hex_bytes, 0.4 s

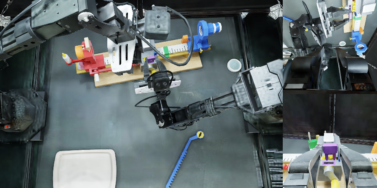R 32 724 325, -19 2 98, 98 -1 19, 26. L -4 526 247, 44 90 2, -1 -2 100, 20. Camera 885, 0 96 27, 100 0 0

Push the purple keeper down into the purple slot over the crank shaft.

79480B820800800800FFF7FE8007FD8017F77FDB06
